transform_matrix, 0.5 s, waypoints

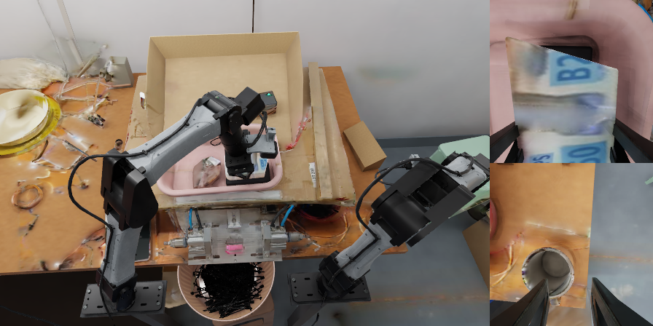R 212 -525 137, 34 9 -94, 7 -100 -7, 41. L 296 -62 225, 8 -23 -97, -100 -2 -7, 71. Camera -178 -35 910, 57 -3 -82, -5 -100 0
right matrix: 0.939 0.068 0.337 0.212 0.040 -0.995 0.088 -0.525 0.341 -0.069 -0.937 0.137; gripper: 0.041
left matrix: 0.004 -0.997 0.076 0.296 -0.972 -0.022 -0.234 -0.062 0.235 -0.073 -0.969 0.225; gripper: 0.071

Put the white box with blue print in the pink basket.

right matrix: 0.939 0.067 0.337 0.212 0.040 -0.995 0.089 -0.525 0.341 -0.070 -0.937 0.138; gripper: 0.040
left matrix: 0.002 -0.996 0.084 0.296 -0.970 -0.022 -0.242 -0.059 0.243 -0.081 -0.967 0.207; gripper: 0.065
